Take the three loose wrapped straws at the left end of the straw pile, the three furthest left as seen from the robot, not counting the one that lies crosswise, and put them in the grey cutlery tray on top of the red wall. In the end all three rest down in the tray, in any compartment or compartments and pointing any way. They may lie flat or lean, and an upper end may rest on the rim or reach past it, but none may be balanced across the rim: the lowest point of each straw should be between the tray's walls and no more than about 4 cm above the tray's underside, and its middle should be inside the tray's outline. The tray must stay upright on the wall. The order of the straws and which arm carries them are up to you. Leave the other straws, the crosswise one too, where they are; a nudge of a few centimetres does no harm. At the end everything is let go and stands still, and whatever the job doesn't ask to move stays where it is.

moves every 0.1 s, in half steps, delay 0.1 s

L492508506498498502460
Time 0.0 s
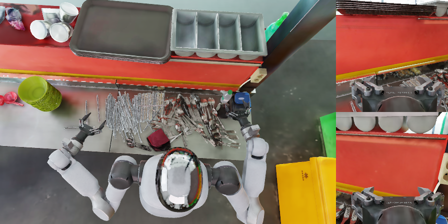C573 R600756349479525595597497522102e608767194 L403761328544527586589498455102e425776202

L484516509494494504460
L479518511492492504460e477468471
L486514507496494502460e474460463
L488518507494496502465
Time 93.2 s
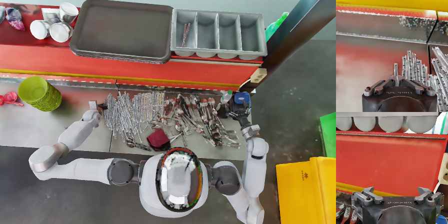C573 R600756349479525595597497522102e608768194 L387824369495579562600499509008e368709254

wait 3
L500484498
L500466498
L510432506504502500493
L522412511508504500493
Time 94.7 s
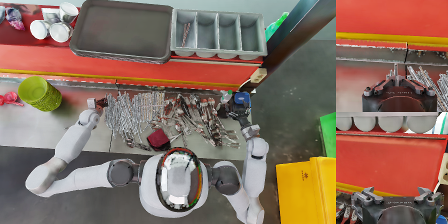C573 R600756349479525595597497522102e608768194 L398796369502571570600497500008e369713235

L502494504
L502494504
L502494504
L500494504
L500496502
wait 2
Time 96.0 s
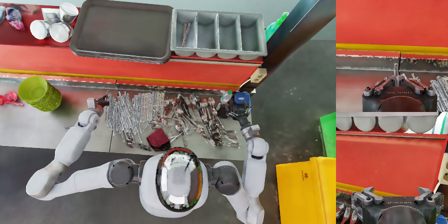C573 R600756349479525595597497522102e608768194 L406782370508564576600495494008e371714229

L568396503520514495493
L568396501518514493493e505496478
L566396499518514493493e505492484
L566396499518514493493
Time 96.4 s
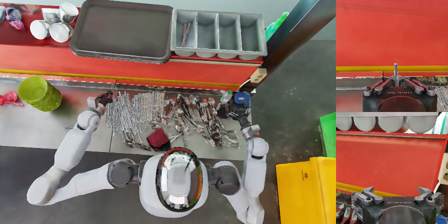C573 R600756349479525595597497522102e608768194 L420760371518553583598492483008e372716224

L566400499516512493493
L566396501518512493493
L564398501518512493493
L566398503516512491493e495494516
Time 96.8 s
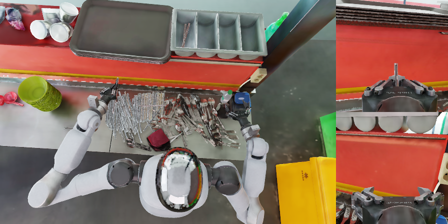C573 R600756349479525595597497522102e608768194 L431742371527542587596489475008e372717224

L568398505516512491493e491488528
L567402513514512493493
L567404519510510494493
L567406533508508494493
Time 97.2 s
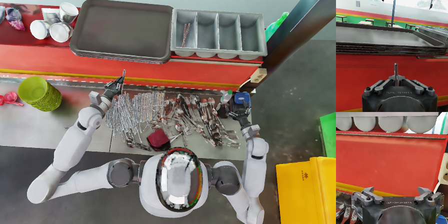C573 R600756349479525595597497522102e608768194 L447719373538530588593485465008e370715234

L566410543506508494493
L566420553502506496493
L563424563
L542450548498502500493
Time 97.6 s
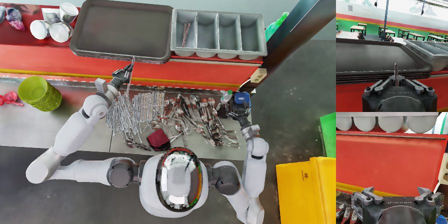C573 R600756349479525595597497522102e608768194 L460704381542527586590484461008e368711251

L521472531
L509486524
L513486523
L513484523498500500493
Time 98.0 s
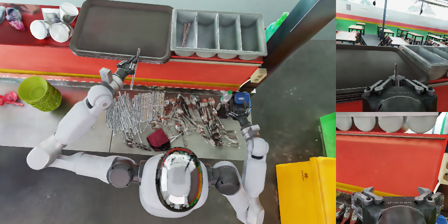C573 R600756349479525595597497522102e608768194 L467698388543528586590484460008e370705265

L513484523
L513484523496500500493
L513486523
L505488518
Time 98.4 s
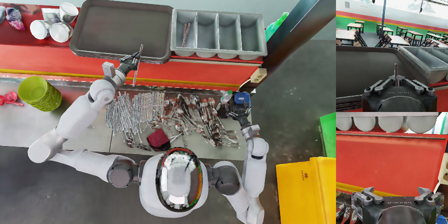C573 R600756349479525595597497522102e608768194 L470696391544530585590483459008e372703271

L507492516
L511490521496498500493
L515488525
L513488527498500502493
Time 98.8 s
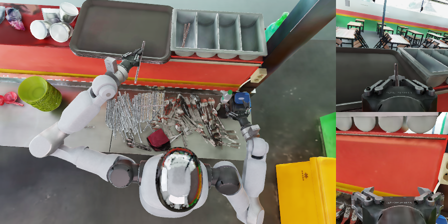C573 R600756349479525595597497522102e608768194 L472694395544531585590482460008e373700276

L511490525
L511488525496498500493e513468523
L511490527e515464523
L511490527496498502493
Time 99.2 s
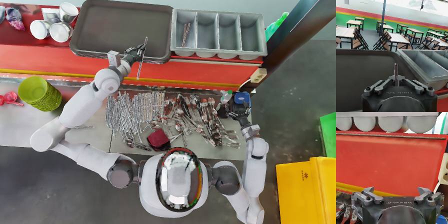C573 R600756349479525595597497522102e608768194 L476691399544532584590482460008e376696282

L507496518
L507492518
L509492522496500500493
L513492525
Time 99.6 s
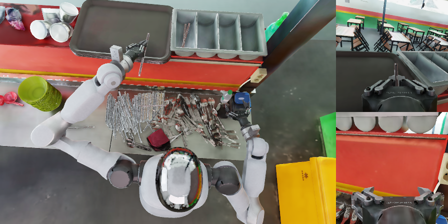C573 R600756349479525595597497522102e608768194 L479689403544535583590482460008e379691286

L511490527496498502493e517466517
L513490527e519460515
L513488527
L509492526496498500493
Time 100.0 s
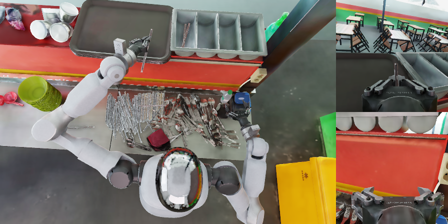C573 R600756349479525595597497522102e608768194 L482687408543537583590482461008e383686290

L513492527
L505492520
L507496518496500502493e516468505
L513496521e520460507
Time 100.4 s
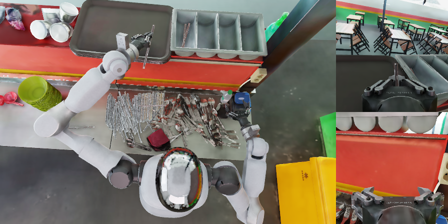C573 R600756349479525595597497522102e608768194 L484686411543538582590481461008e386683294

L513490525
L511492527496498500493
L515492525
L513492525496498502493e526466511
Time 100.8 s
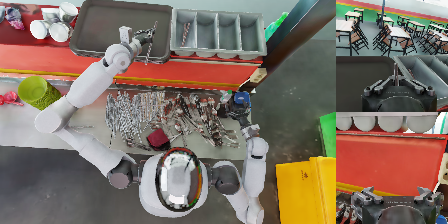C573 R600756349479525595597497522102e608768194 L488684415543540581590481462008e390677296

L513494525e528462509
L513490527
L505496520
L509498518498498500493
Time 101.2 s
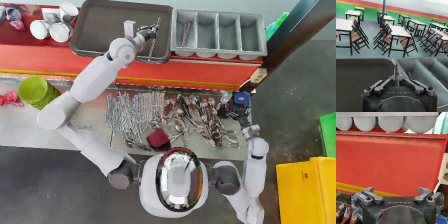C573 R600756349479525595597497522102e608768194 L491682420542541581591481462008e395670299

L515498521e528466507
L519496523496498502493e534460508
L513492525
L515492525
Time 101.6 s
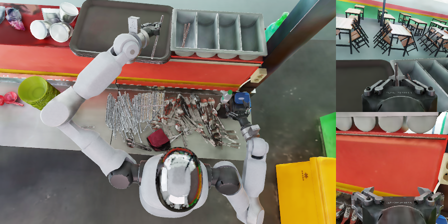C573 R600756349479525595597497522102e608768194 L496681423541543580591481463008e400665301

L515498523496498500493
L517498523e534470508
L517494525e536466506
L507494518500498502493
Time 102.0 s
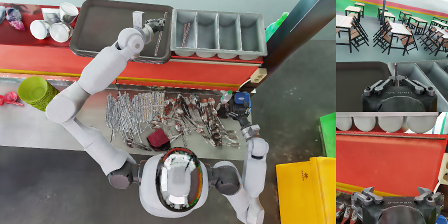C573 R600756349479525595597497522102e608768194 L500680427541545579591481463008e406662303

L509496516498496502493
L515496519
L521498519
L517498521
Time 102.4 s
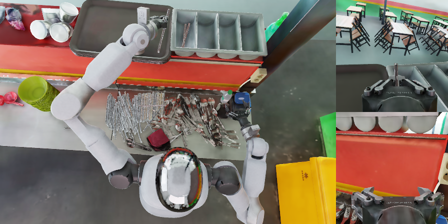C573 R600756349479525595597497522102e608768194 L503680430540545580592481465008e411659305

L521498521498498500493e536480508
L523498519e540478508
L517494521
L515494523498498500493
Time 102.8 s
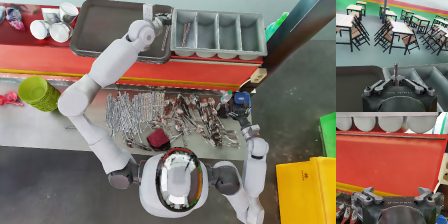C573 R600756349479525595597497522102e608768194 L508679434539546580592481465008e418656307

L511498517
L515498515498498500493
L519498517
L525502517500498502493
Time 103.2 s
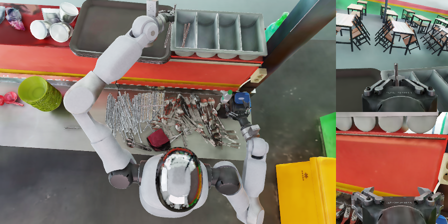C573 R600756349479525595597497522102e608768194 L512678437539547579592481466008e423655309

L521502517
L521500517498496500493
L521498519
L523498519
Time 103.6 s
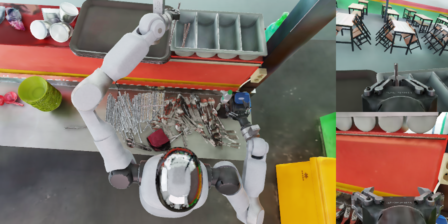C573 R600756349479525595597497522102e608768194 L517678440537548580593481468008e429655312

L521500519
L513500513500498500493
L514504511498498502493
L517510515
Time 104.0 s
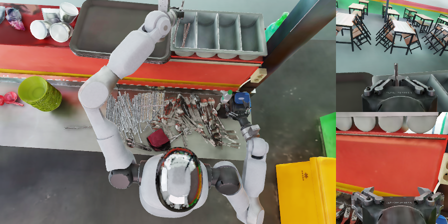C573 R600756349479525595597497522102e608768194 L520678442536548580593482468008e434655314

L523514515498498502493
L521514515500496502493
L521512515e527518519
L521514517498498502493e527522521
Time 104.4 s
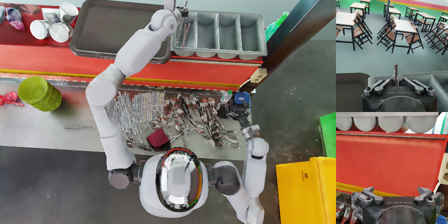C573 R600756349479525595597497522102e608768194 L526681445534549580594483470008e440656317

L519514517
L519508515500498502493
L512518511500498504493
L508528504498498506493
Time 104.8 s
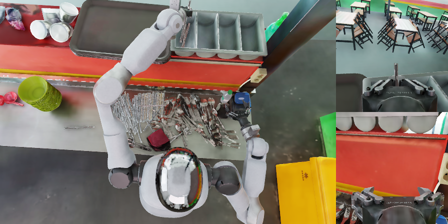C573 R600756349479525595597497522102e608768194 L530683447533550580594485470008e445659320

L502532504498498506493
L504532504e503518512
L504532504498498504493e503520512
L508536500496500504493
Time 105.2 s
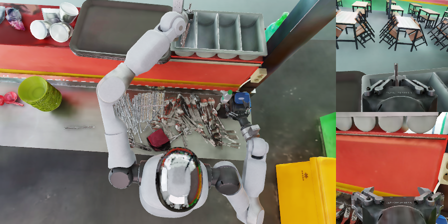C573 R600756349479525595597497522102e608768194 L530690448530552580595487472008e447661321

L508530500498500506493
L504530502
L504522502
L502522500498500504493
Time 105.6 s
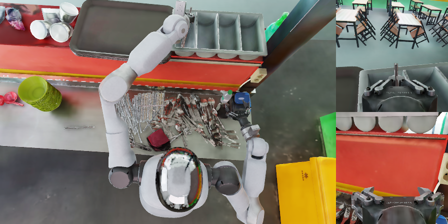C573 R600756349479525595597497522102e608768194 L532694448529554579595489472008e448663322

L500524500
L500526500500500504493
L498526500500500504493
L500522500498500504493
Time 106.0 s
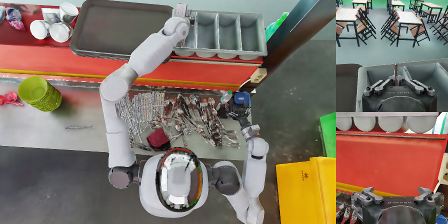C573 R600756349479525595597497522102e608768194 L532698447529554579595491471008e448664323

L498520500
L500518500498498504493
L500518500
L502516500
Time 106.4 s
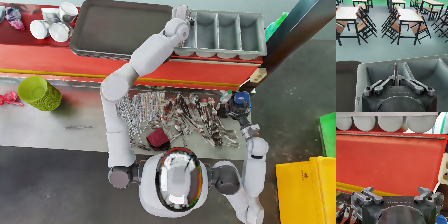C573 R600756349479525595597497522102e608768194 L533701447527556578596493472008e449664323

L498514502
L498516500500500502493
L498516500
L498516500500500504493
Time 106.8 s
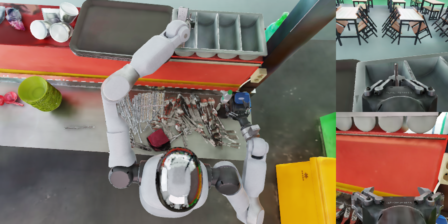C573 R600756349479525595597497522102e608768194 L533703447527556579596494472008e449665324

L498514500
L500514500
L502516500
L500516500498500502493
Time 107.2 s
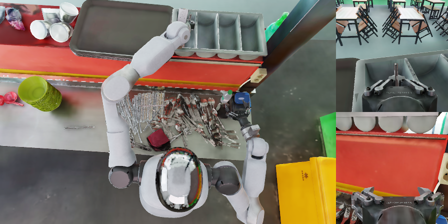C573 R600756349479525595597497522102e608768194 L533705447526556579596495472008e449665324

L500516498
L500514500
L498514500
L498512500
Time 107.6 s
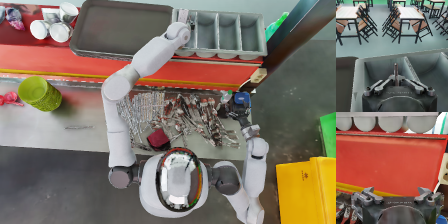C573 R600756349479525595597497522102e608768194 L533706447526556578596495472008e449665324

L498510500
L498508500
L498508500
L498506500
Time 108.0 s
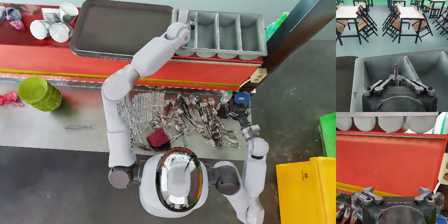C573 R600756349479525595597497522102e608768194 L533706447526557578596495472008e449666324

L500504500
hold
L500502500500500502518
L500500500500500502518
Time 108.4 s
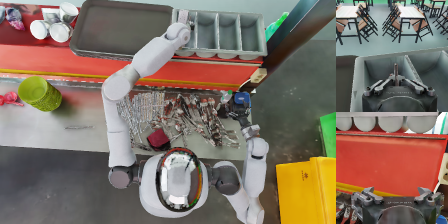C573 R600756349479525595597497522102e608768194 L533707447526557578596495472009e449666324

L500498500500500500515
L498494502500500500505
L500496502
L500496500
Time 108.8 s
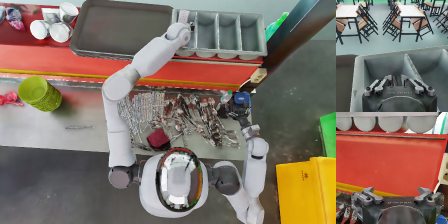C573 R600756349479525595597497522102e608768194 L532708447525557578596496472025e449666324

L502498498
L499472488502500498500
L493446478504500498500
L488416461506498498500
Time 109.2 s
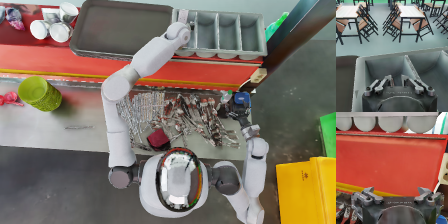C573 R600756349479525595597497522102e608768194 L532704446525557578596496472025e448664323

L488410449506498498500
L491412434502500496540
L491422426498500496540
L492428418496498496540
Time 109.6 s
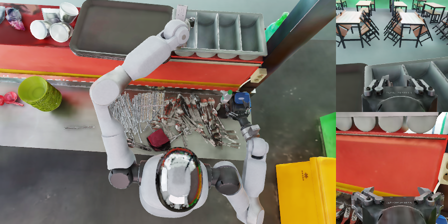C573 R600756349479525595597497522102e608768194 L528684433525554580596493474055e441656316

L494432414494496496540e465484476
L498462448498498498536e478500493
L505490482500502498523
L500508498498502502509
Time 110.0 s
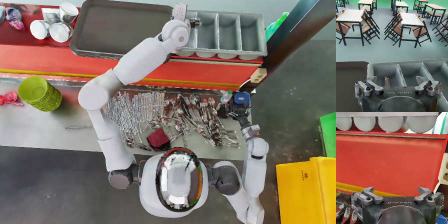C573 R600756349479525595597497522102e608768194 L528675423525555580597491476097e436652313

L498504500
hold
hold
hold
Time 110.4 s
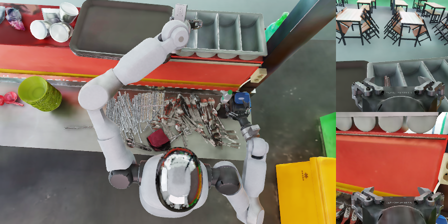C573 R600756349479525595597497522102e608768194 L528676422525556579596491475101e436652313

hold
hold
hold
hold
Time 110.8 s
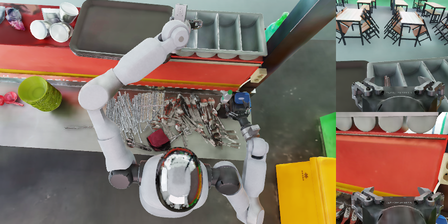C573 R600756349479525595597497522102e608768194 L528676422525556579596491475101e436652313

hold
hold
hold
hold
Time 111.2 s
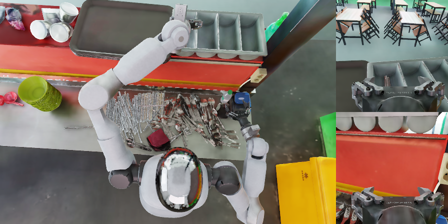C573 R600756349479525595597497522102e608768194 L528676422525556579596491475101e436653313

hold
hold
hold
hold
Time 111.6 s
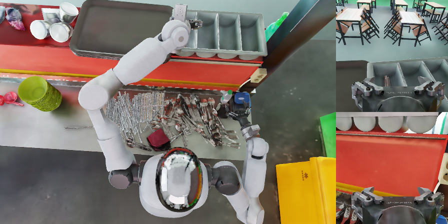C573 R600756349479525595597497522102e608768194 L528676422525556579596491475101e436653313

done
